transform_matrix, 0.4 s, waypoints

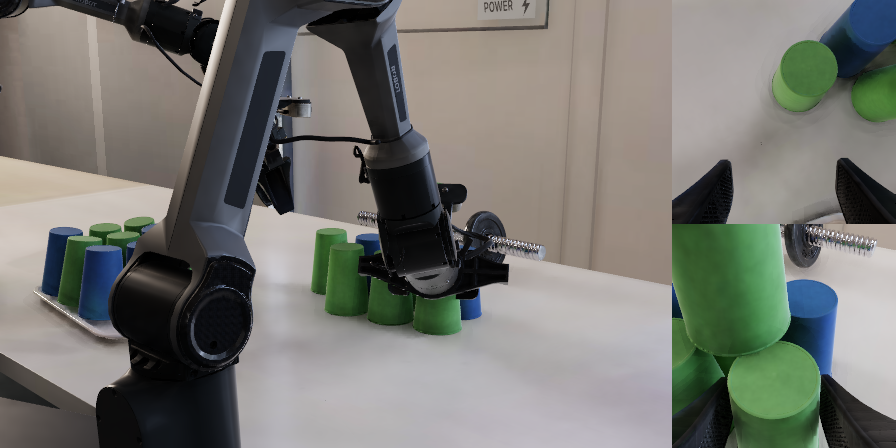R 429 -214 60, 78 45 -43, 50 -87 0, 49. L 401 37 131, 32 -17 -93, -44 -90 1, 58. Camera -298 -728 321, 71 67 -21, 68 -73 0
right matrix: 0.378 0.495 0.782 0.429 0.215 -0.869 0.446 -0.214 0.900 0.000 -0.435 0.060; gripper: 0.049
left matrix: 0.840 -0.437 0.320 0.401 -0.405 -0.899 -0.166 0.037 0.360 0.010 -0.933 0.131; gripper: 0.058

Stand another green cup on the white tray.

right matrix: 0.377 0.495 0.783 0.429 0.214 -0.869 0.446 -0.214 0.901 -0.001 -0.434 0.060; gripper: 0.045
left matrix: 0.824 -0.453 0.340 0.444 -0.419 -0.892 -0.172 -0.005 0.381 -0.001 -0.924 0.121; gripper: 0.059
